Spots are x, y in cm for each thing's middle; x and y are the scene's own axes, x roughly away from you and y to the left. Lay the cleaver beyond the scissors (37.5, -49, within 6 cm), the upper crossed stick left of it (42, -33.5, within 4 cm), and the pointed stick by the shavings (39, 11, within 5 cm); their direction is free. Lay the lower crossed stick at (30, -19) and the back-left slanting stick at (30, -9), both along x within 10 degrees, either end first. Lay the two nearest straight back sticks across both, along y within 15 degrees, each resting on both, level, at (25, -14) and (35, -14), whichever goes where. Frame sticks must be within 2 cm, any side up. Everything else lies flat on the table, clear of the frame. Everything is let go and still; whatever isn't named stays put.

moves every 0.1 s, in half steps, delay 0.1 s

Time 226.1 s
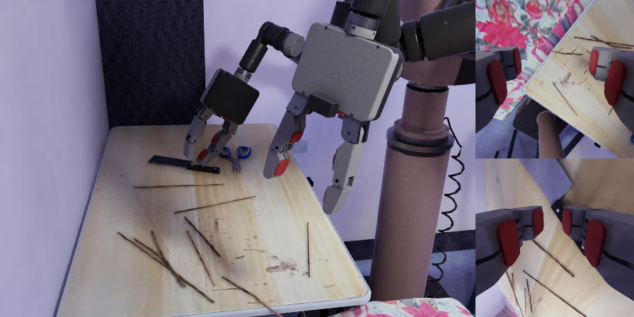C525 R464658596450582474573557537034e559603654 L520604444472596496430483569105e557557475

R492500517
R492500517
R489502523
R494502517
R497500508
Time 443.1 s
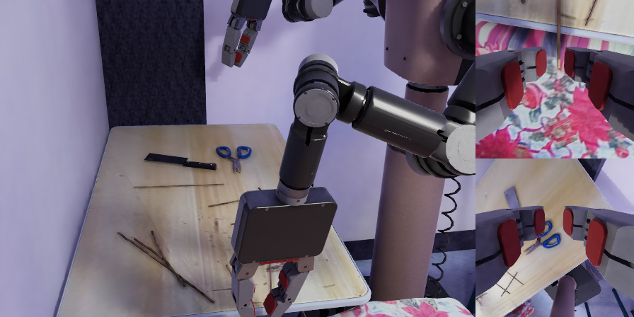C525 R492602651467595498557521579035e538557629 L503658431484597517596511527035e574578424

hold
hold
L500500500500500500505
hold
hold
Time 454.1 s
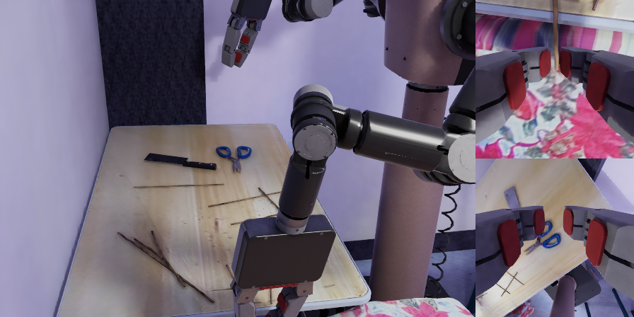C525 R492602651467595498557521579035e538557629 L503670431484597517596511525024e577582425

hold
hold
hold
hold
hold
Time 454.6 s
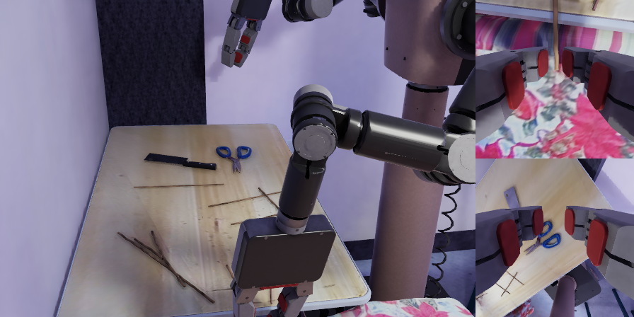C525 R492602651467595498557521579036e538557629 L503670431484597517596511525026e577582425

hold
hold
hold
hold
hold
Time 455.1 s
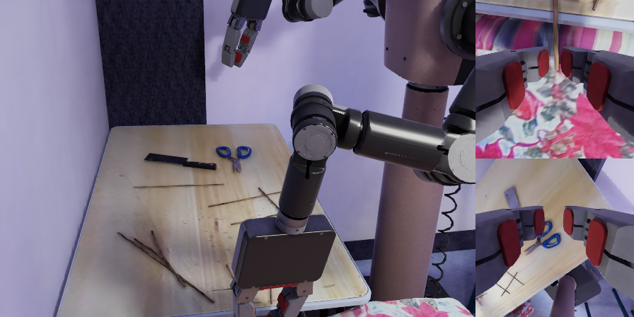C525 R492602651467595498557521579035e538557629 L503670431484597517596511525023e577582425

hold
hold
hold
hold
hold
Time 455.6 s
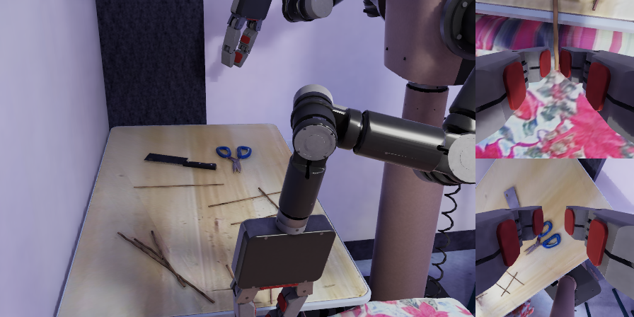C525 R492602651467595498557521579037e538557629 L503670431484597517596511525024e577582425

hold
hold
hold
hold
hold
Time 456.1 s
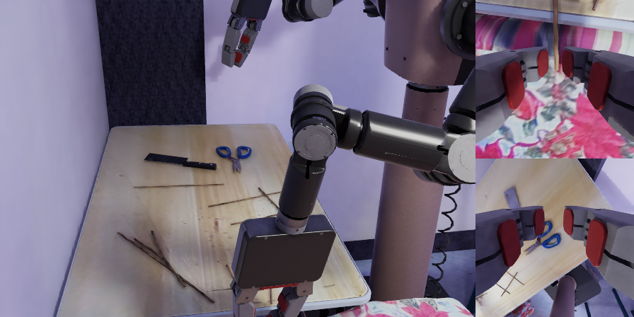C525 R492602651467595498557521579034e538557629 L503670431484597517596511525026e577582425

hold
hold
hold
L502502500498500500485
L502502500498500500486
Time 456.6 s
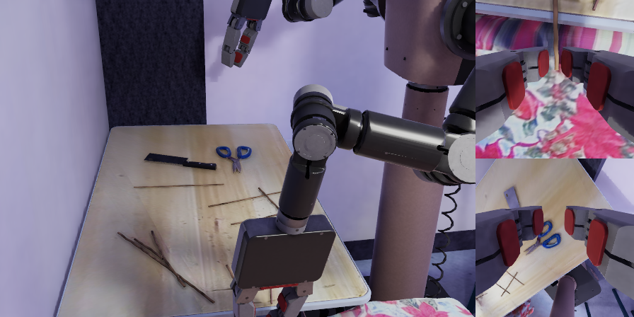C525 R492602651467595498557521579037e538557629 L503670431484597517596511525018e577582425

L500502500500500500505
hold
L500498500500502500505
hold
L500470500498500500505
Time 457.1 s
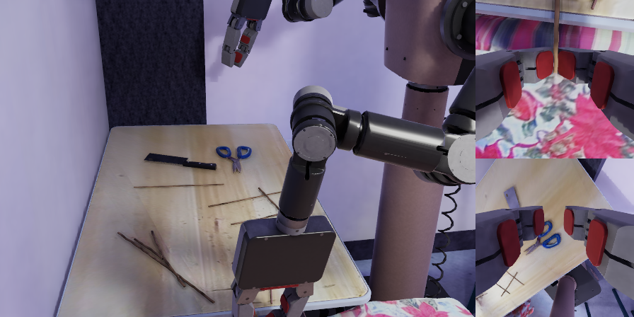C525 R492602651467595498557521579034e538557629 L504670431485597517596511524007e576582425

L502442500
L496436516
L496444532
L493446539
L495446542
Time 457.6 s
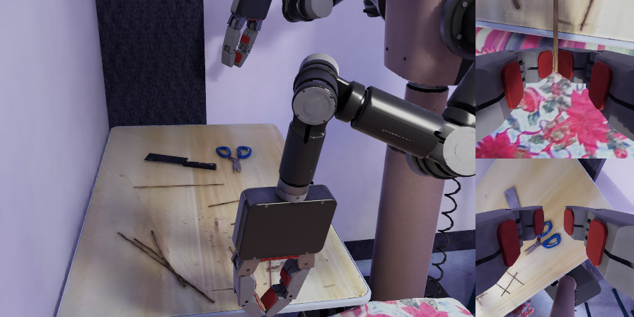C525 R492602651467595498557521579036e538557629 L504657435485598516596510525010e574579426

L497468524
L497492506
hold
hold
hold
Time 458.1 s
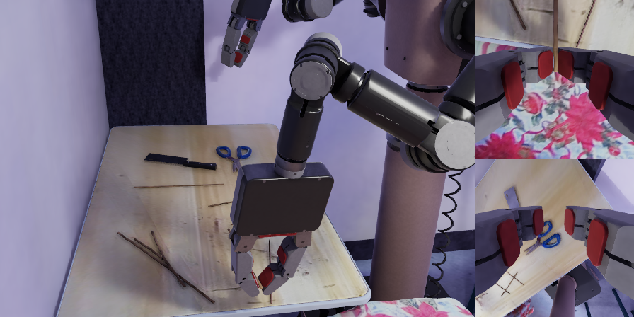C525 R492602651467595498557521579035e538557629 L503651439485597517596511524010e572577427

hold
hold
hold
hold
hold
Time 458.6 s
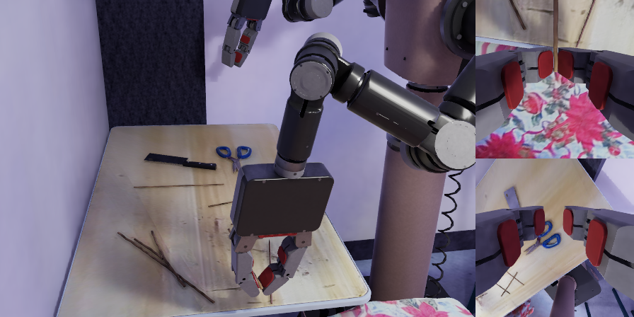C525 R492602651467595498557521579035e538557629 L503652439485597517596511524010e572577427

hold
hold
hold
hold
hold
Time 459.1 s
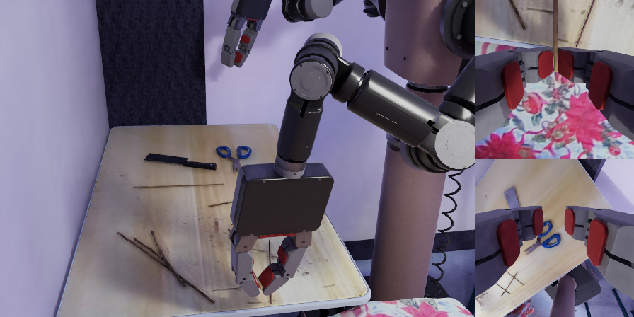C525 R492602651467595498557521579035e538557629 L503652439485597517596511524010e572577427

hold
hold
hold
hold
hold
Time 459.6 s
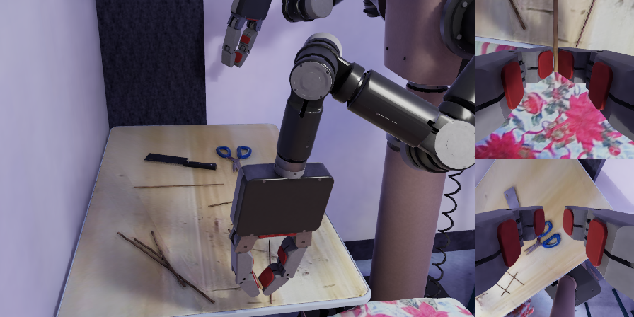C525 R492602651467595498557521579035e538557629 L503652439485597517596511524010e572577427

hold
hold
hold
hold
hold
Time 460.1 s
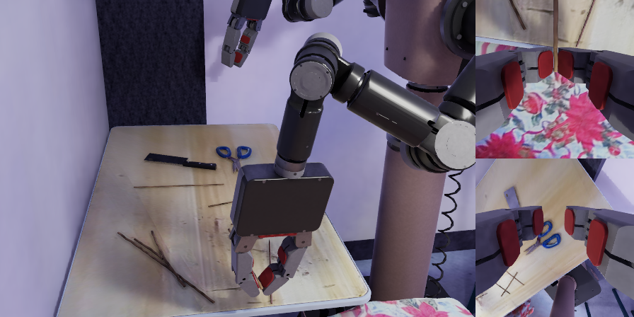C525 R492602651467595498557521579037e538557629 L503652439485597517596511524010e572577427

hold
hold
hold
hold
hold
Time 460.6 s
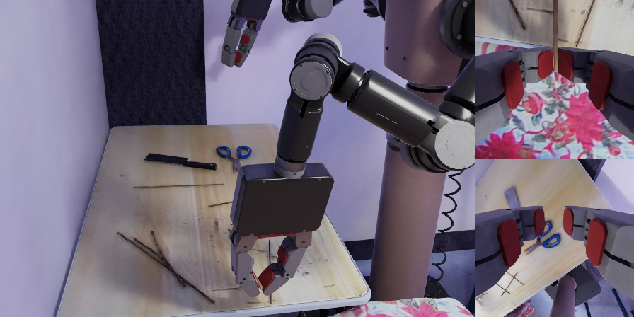C525 R492602651467595498557521579034e538557629 L503652439485597517596511524010e572577427

hold
hold
hold
hold
hold
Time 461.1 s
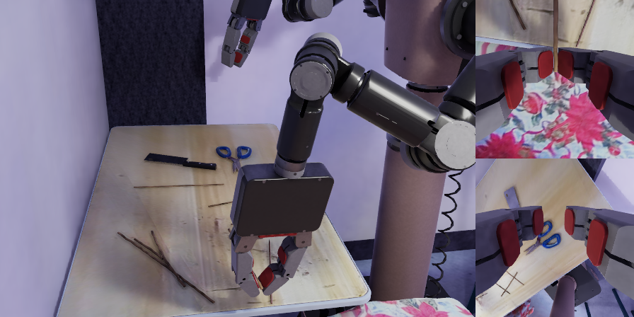C525 R492602651467595498557521579037e538557629 L503652439485597517596511524010e572577427

hold
hold
hold
L500504514e497504506
L498514546500498496500e489506523
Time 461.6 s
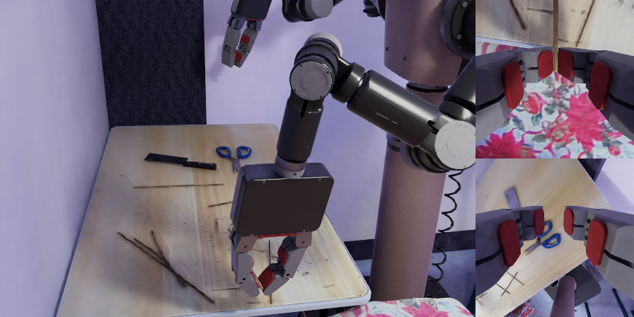C525 R492602651467595498557521579034e538557629 L503652440485597517596511524010e571577429

L497526588501496490500e474506545
L499530625499496488500e466504564
L499528651495496489500e464504582
L500520665493496493500e464500594
L501508671492498497500e469494601
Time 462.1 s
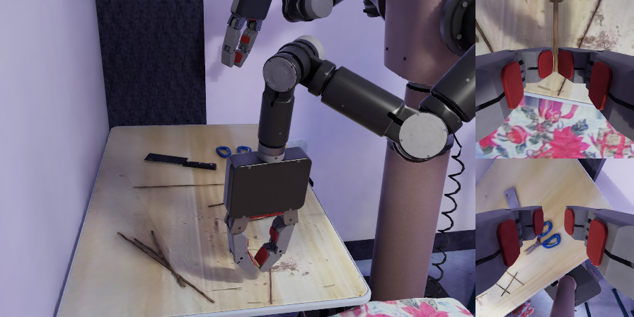C525 R492602651467595498557521579037e538557629 L503658469492599514596503529010e565579443

L502496665492498501500e475488602
L501486653493498505500e482484595
L500480631495498509500e490484581
L500480599495498509500e496486562
L501486561497500506500e497488540
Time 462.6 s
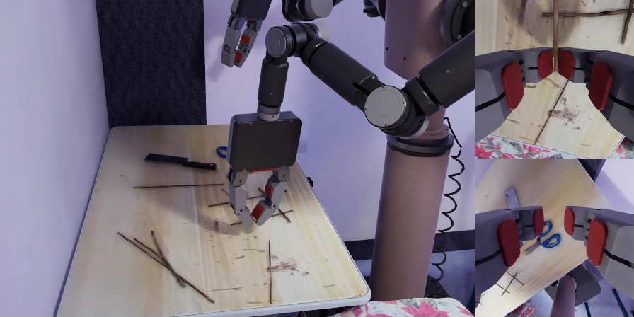C525 R492602651467595498557521579035e538557629 L503656507489599508594508532010e560576466

L499494522e500494514
hold
hold
hold
hold
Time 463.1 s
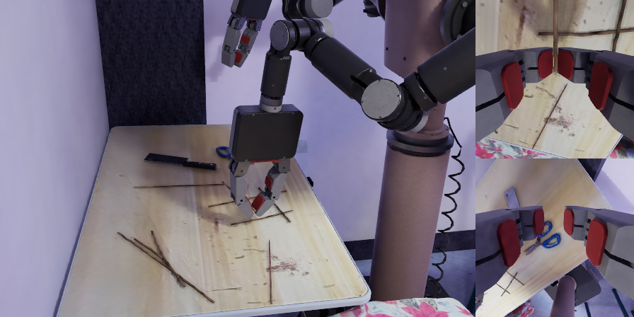C525 R492602651467595498557521579036e538557629 L503655512487599507594510532010e559575470

hold
hold
hold
hold
hold
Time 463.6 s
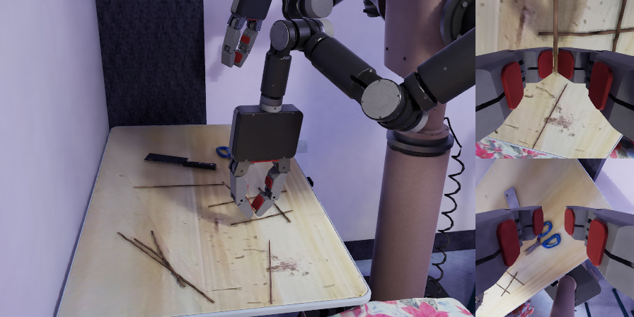C525 R492602651467595498557521579036e538557629 L503655512487599507594510532010e559575470

hold
hold
hold
hold
hold
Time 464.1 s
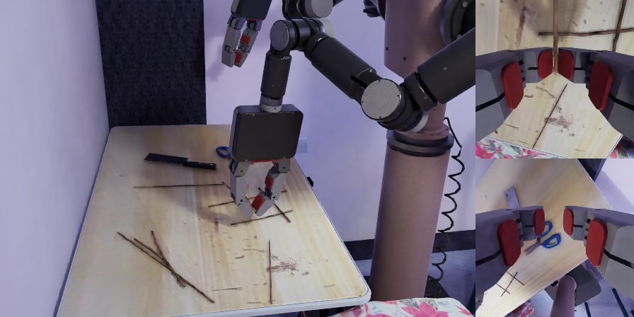C525 R492602651467595498557521579035e538557629 L503655512487599507594510532010e559575470

hold
hold
hold
hold
hold
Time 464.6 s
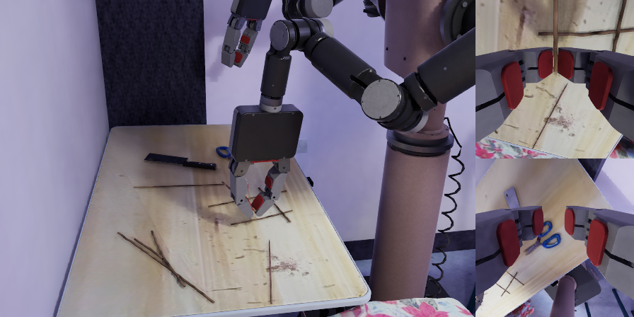C525 R492602651467595498557521579037e538557629 L503655512487599507594510532010e559575470

hold
hold
hold
hold
hold
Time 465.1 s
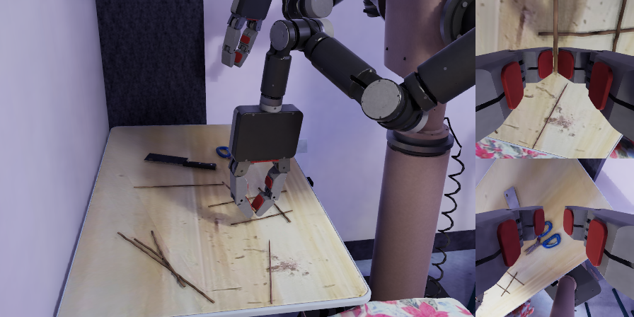C525 R492602651467595498557521579034e538557629 L503655512487599507594510532010e559575470

hold
hold
hold
hold
hold
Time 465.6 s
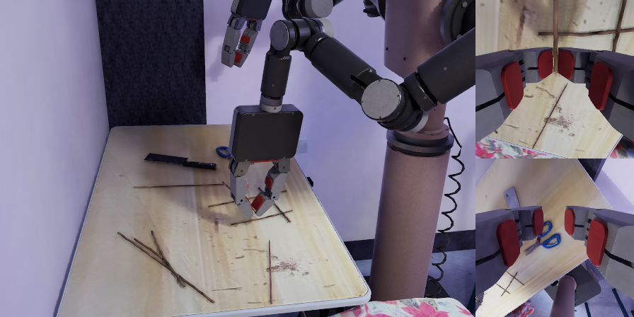C525 R492602651467595498557521579037e538557629 L503655512487599507594510532010e559575470

hold
hold
hold
hold
hold
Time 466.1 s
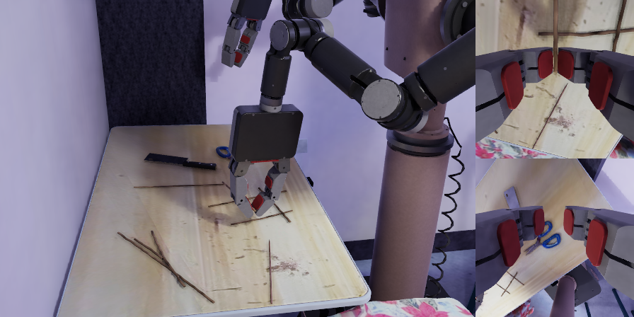C525 R492602651467595498557521579034e538557629 L503655512487599507594510532010e559575470

hold
hold
L500506500
L502514502
L502514500
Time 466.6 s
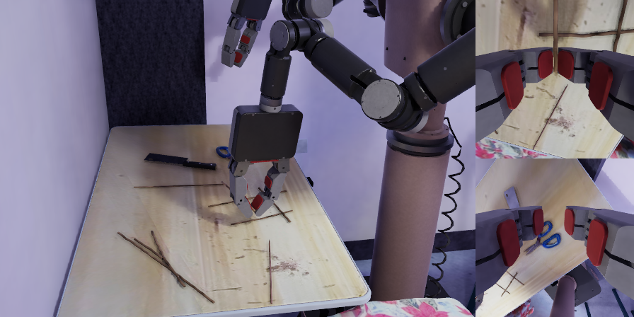C525 R492602651467595498557521579037e538557629 L502656513487599507594510532010e560575470

L500514500502500500500
L500512500
L500512498
L500510500
L502508500
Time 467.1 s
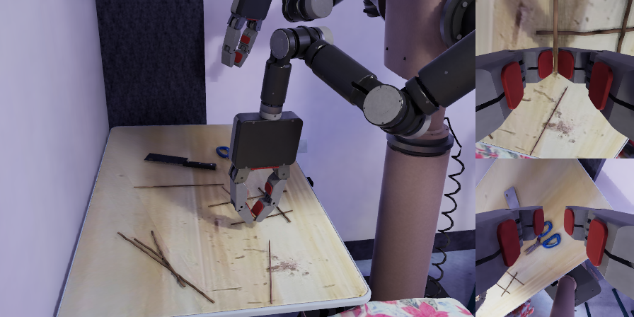C525 R492602651467595498557521579034e538557629 L503659512487599508594510533010e561577469

L500508500502500502500
L500508500
L500508498
L500504500
L500504500
